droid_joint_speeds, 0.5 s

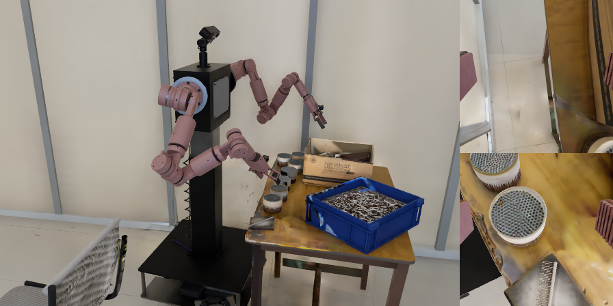R joints -101 51 127 -122 90 92 -40, 416 -318 167, 29 60 -74, 90 -43 0, 81. L joints -109 -87 95 -131 -1 113 -22, 551 442 199, 58 0 -82, -1 -100 0, 81. Torso joints 140. Base. Camera 751 -1850 856, -30 89 -34, 95 32 0

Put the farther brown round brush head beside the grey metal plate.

done
